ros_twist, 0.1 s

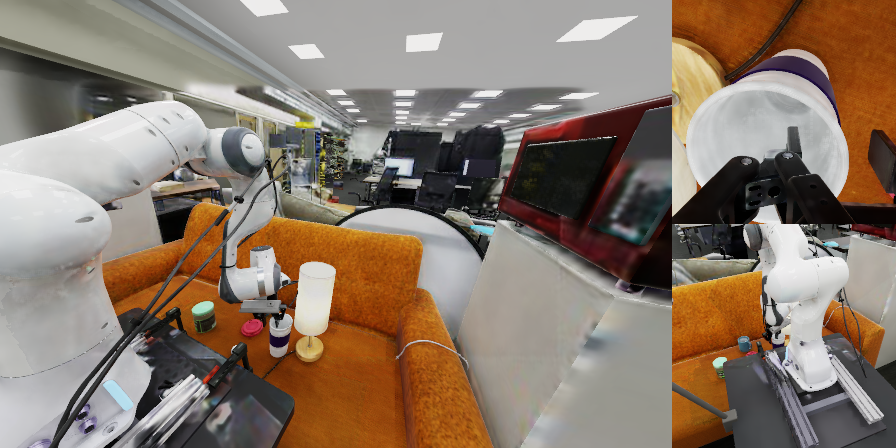R 446 -9 137, 3 -8 -100, -35 93 -8, 48. Camera -58 -446 821, 88 34 -34, 39 -92 9

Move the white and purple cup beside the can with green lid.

twist: {linear: {x: 0.004, y: -0.001, z: 0.000}, angular: {x: 0.00, y: 0.00, z: 0.00}}
gripper: {position: 0.044}
